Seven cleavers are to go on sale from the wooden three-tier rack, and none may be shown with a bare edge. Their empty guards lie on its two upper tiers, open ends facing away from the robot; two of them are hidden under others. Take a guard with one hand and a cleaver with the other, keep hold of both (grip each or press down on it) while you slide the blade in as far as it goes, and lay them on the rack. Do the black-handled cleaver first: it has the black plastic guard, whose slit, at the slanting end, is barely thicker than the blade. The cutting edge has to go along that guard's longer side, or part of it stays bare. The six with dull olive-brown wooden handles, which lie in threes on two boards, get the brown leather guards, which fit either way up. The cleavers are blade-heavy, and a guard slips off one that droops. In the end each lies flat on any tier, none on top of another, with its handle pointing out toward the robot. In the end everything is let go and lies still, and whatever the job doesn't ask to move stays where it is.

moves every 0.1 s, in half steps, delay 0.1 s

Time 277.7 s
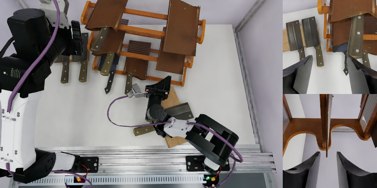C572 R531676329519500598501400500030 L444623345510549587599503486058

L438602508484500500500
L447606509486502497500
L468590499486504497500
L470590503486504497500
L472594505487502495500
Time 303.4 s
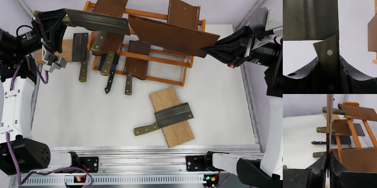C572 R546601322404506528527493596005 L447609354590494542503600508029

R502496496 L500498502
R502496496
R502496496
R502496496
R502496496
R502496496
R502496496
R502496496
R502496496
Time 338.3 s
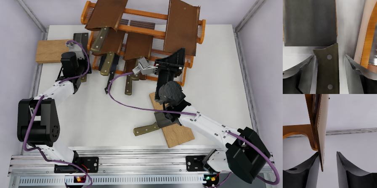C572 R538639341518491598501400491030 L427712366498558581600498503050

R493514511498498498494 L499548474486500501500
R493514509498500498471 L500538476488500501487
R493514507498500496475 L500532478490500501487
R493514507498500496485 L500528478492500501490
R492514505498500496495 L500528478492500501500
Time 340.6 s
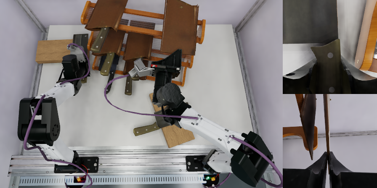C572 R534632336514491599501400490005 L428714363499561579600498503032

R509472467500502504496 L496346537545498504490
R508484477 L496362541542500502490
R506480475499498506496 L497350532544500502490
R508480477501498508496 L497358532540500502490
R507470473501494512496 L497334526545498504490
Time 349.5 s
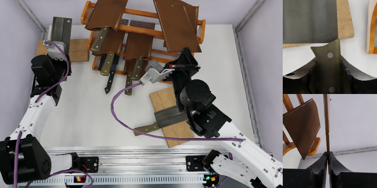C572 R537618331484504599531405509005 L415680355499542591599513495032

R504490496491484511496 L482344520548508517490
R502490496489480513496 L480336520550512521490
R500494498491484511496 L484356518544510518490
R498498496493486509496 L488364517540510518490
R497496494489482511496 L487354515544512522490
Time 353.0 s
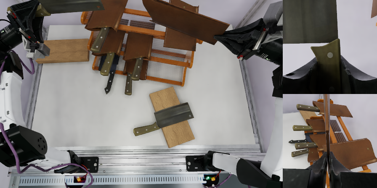C572 R555597330411504546544483588004 L426608364581491558505600508032

R485518489479478510496 L541498504503516508490
R483520492482482506496 L535504507496510502490
R483520494486486503496 L529504509494506499490
R482522496488488503496 L527506509489504495490
R482524498486488503496 L525506510487504495490
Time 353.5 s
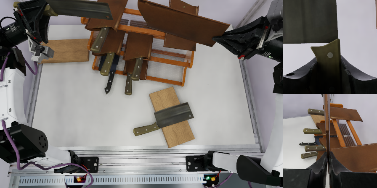C572 R553596328407503538537488592004 L433606363587493549499599516032

R482526498486490503496 L519506510487502495490
R482528498486488501496 L517504510487502495490
R482528500486490501496 L519502510487502493490
R480530498486490501496 L519502510487502493490
R484528500486490501496 L517504510487502493490
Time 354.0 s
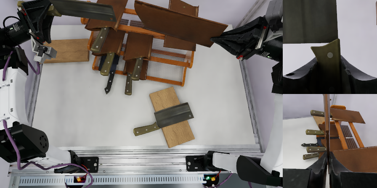C572 R551596327406502535535488593004 L436606362588493547499598517032

R488528501486492501496 L511504511487500493490
R492528503486494501496 L507506511485498493490
R492528505486494501496 L505506512485498493490
R492528505486494501496 L505506514485498493490
R492528505486494501496 L505506512485498493490
R492528505486494501496 L505506512485498493490
R492528505486494501496 L505506514485498493490
R492528505486494501496 L505506512485498493490
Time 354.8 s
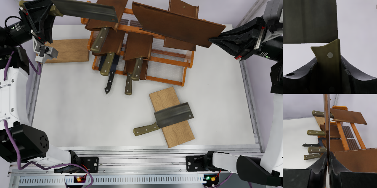C572 R550596327406503533533489594004 L437605362589493546499598518032

R494524503488496501496 L505506514485498493490
R498518502492498501496 L505506514485498493490
R500512498 L505506512485498493490
R500510498 L505506512485498493490
R500510498 L505506514485498493490
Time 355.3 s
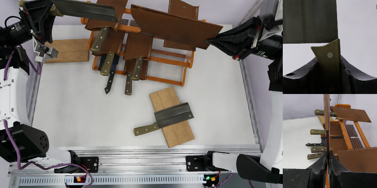C572 R550598327405503532532493595004 L437605362589493546499598518032

R500510498 L505506514485498493490
R500510498 L505506514485498493490
R500510498 L505506512485498493490
R500510498 L505506514485498493490
R500506498 L503508512485498493490
L501510514485498493490
R500498496 L499510514485498493490
R500496496 L499510514485498493490
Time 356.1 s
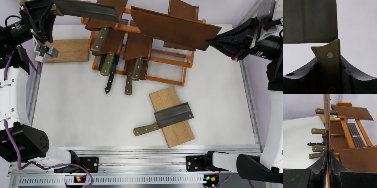C572 R550600328405504532532495595004 L438605362589493545499598518032

R500496496 L499510514485498493490
R500496496 L499512512485498493490
R500496498 L499512512485498493490
R500496498 L499512512485498493490
R500496496 L499510512487496493490
R500496496 L499510510487498493490
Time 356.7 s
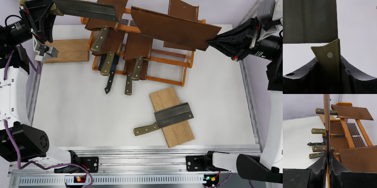C572 R550600328405504532532495595004 L438605362589493545499599517032

R504494500506500499496 L513510509487500495490
R508492501508502497496 L527508507487504495490
R510492501510502497496 L535508507489506495490
R510490501510504497496 L537506506491506495490
R510488501510502497496 L533506507492504497490
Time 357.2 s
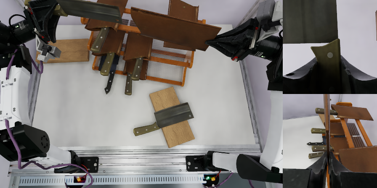C572 R550600328405504532531494595004 L442605362590493542500599515032

R510488501508504497496 L527506505492504497490
R510486501508504499496 L519506508492502497490
R510484501508504499496 L517506506494500497490
R510484501508504499496 L515506507494500497490
R510484501510504499496 L517506506494500497490
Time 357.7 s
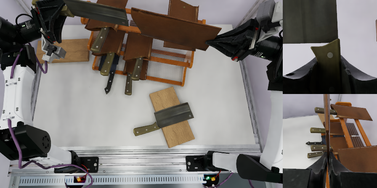C572 R550600328405504532531493595004 L447605361592493539501599515032

R510484501510504499496 L515506507494500497490
R504484498508502499496 L513506507494500497490
R498486496506500499496 L509506507492498497490
R498486496 L505506510494498497490
R500486496 L503506510494498497490
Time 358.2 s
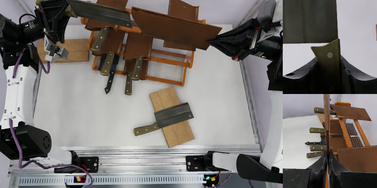C572 R550600328405504532532492595004 L450605361593493537501599515032

R502486496 L501508510494496497490
R502486496 L499508510492496497490
R502486496 L499508510492496497490
R502486496 L501508510492496497490
R502486496 L499508510492496497490
R502486496 L499508510492496497490
R502486496 L499508510492496497490
R502488498 L499508510492496497490
R502492498 L499508510492496497490
R502494500 L499506510494496497490
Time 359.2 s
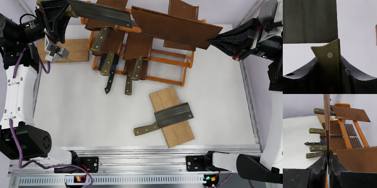C572 R550599328405504532532490594004 L450606361593494537502599513032

R500496500 L499504508496496498490
L499502506
L498502504
hold
L498496502
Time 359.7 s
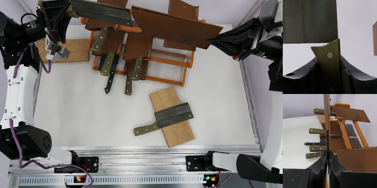C572 R550599327405504532532490594004 L450607362592494538502599511032

L500496502
L500496502
L500496502
L500494500
L500494500
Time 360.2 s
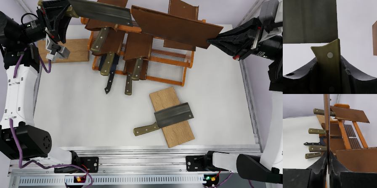C572 R550598328405504532532489594004 L450607362592494538502599510032

L500494500
R498500496492500503496 L514494497504504500490
R493500493484498506496 L528494495504506500490
R491500491484498506496 L539494492504510500490
R489500491490496503496 L541496492502510500490
R487500491494496503496 L537496490502508500490
R485500491 L531496493502508500490
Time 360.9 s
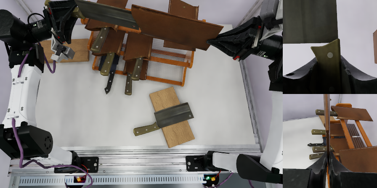C572 R550598327405503532532495595004 L457607361594494533503599511032

R487500493 L520496494
R489502493 L518496494
R489504495498496500496 L516496494502504500490
R489504495 L518496494
R491504495 L516496494
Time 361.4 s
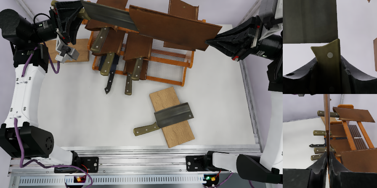C572 R549598326405503531530496595004 L461607360595494530503599511032

R489504495 L514496495502504500490
R489504495 L514496495
R487504493498496500496 L516496494502504500490
R489504495 L516496494
R491504495 L510496495
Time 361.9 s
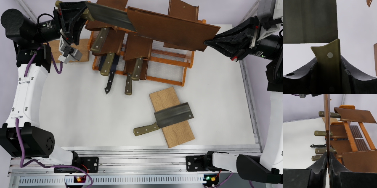C572 R548598326404503529529496596004 L464607359596493528504599511032

R494504497 L504496498
R494504497
R494504497
R494504497 L500496498
R494504497
R494504497 L500496498
R496504496 L500496498
R496504496
R496504496
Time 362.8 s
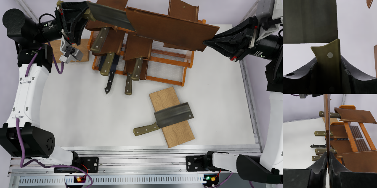C572 R547598326404503529529496596004 L465606359596493527504599511032

R498506498
R498506498
R498506498
R486506501 L513494485498496502490
R472506505 L524490474497490506490
R459506510 L538484460495484509490
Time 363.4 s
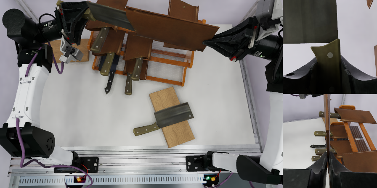C572 R546598326405503530530496595004 L465607359596494528503600509032

R449504511 L551470445497480510490
R445504513 L557466444501482508490
R443504518 L563474448503490508490
R448506525 L561490462503494506490
R453510529 L557500470
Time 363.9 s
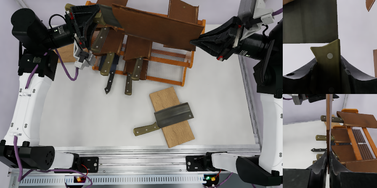C572 R537597326404503529529495596004 L475604353593498536499600508031

R465508528 L540500478
R470504525 L530496477
R476500520 L522494476
R477498516 L520490476
R479498516 L520490474
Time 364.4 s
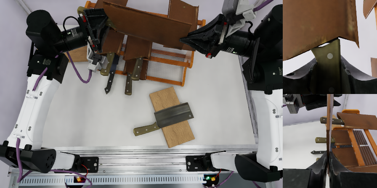C572 R531599329405504530529497596004 L483605352593500537498600506031

R479498516 L520490474506502501490
R479498514 L518490474506502501490
R483500512 L516492474506504501490
R485500510 L517492472506504501490
R491500507 L513490471506506501490
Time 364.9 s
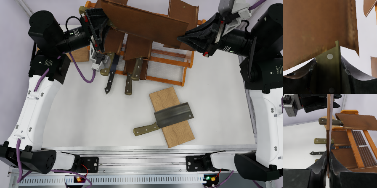C572 R530599330405504531531497595004 L483605352592500540497600505031

R495500507 L507490471506508501490
R498500504500494500496 L503492470506510501490
R498500504500494500496 L505490469506510501490
R496500504500494500496 L503490472506508501490
R496500504500494500496 L503490472506508501490
R496500504500494500496 L505490471506508501490
R496498504500494500496 L503490472506508501490
R496498504500494500496 L503490472506508501490
R496500504 L503490472506508501490
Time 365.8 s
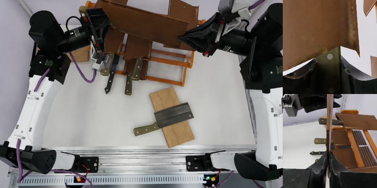C572 R529599330405505531530497595004 L483605353591500540497600505031

L505490469506508501490
L505490471506508501490
L505490471506508501490
R498500504 L505492473506510501490
R498500504 L505492473506508501490
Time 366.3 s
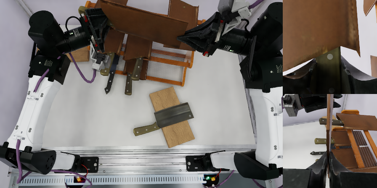C572 R529599330405504530530497595004 L483605352591500541497600505031

R498500504 L507494473506510501490
L507492473506510501490
L507492473506510501490
L507492473506510501490
R500502502502498500540 L507494473506510501490
R500502502502498500540 L509492473506510501490
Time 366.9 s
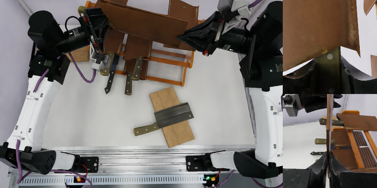C572 R529599330404504529529497596008 L483605352591500541497600505031

R500502502502498500540 L509494473506510501490
R503502508500502500516 L506494477504506500490
R505504510500504500512 L502494482
R505504512500506500506 L500494482
R505506514498506500500 L500492484
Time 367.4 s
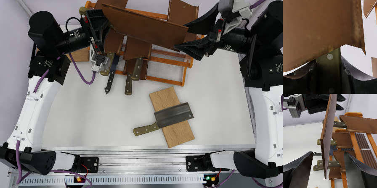C572 R528598329403503525525496597055 L484605351592501538497600507031

R505508514498508500500 L500492484
R505510514496508498500 L500492484
R505510514496508498500 L500478480508504497490
R505510514496508498500 L498464476512502497490
R513512511496508498500 L498464478512502497490
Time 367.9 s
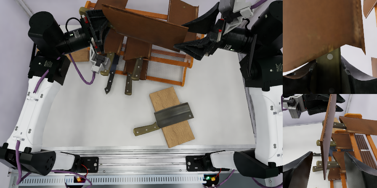C572 R528597329403503525525495597055 L484605351592501538497600507031

R521512508496508498500 L496468484512500497490
R536512502496508498500 L491476493508500497490
R550512495496508498500 L484482500506500497490
R563512490494508499500 L472486505
R567512481496508498500 L465488507504498498490
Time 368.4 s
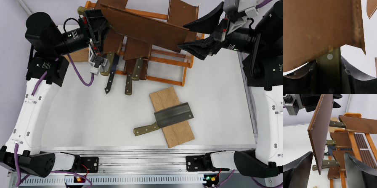C572 R532597329403503526525495597055 L483603349593499538497600509031

R571510485496512498500 L451486515501494494490
R576510497496516498500 L445486517501492490490
R569518505499524494500 L443486516499490486490
R559528512501528492500 L445490513496490484490
R543538512505532485474 L445490509496488480490
